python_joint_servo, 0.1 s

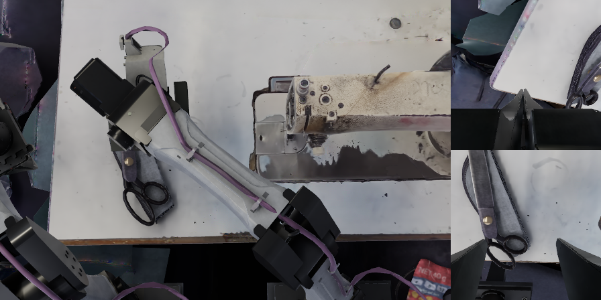R joints 49 116 109 -69 14 44, 286 121 146, 34 2 -94, 7 -100 0, 77. L joints 35 97 78 -67 8 5, 248 336 118, 15 -7 -99, 48 -87 14, 0. Camera 45 3 1059, 23 0 -97, -1 -100 0
right.servo_j([0.862, 2.029, 1.906, -1.204, 0.251, 0.773])
right.gripper.move(0.077)
left.servo_j([0.604, 1.689, 1.362, -1.161, 0.146, 0.094])
left.gripper.move(0.000)

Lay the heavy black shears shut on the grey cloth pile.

right.servo_j([0.846, 1.978, 1.853, -1.199, 0.230, 0.740])
right.gripper.move(0.079)
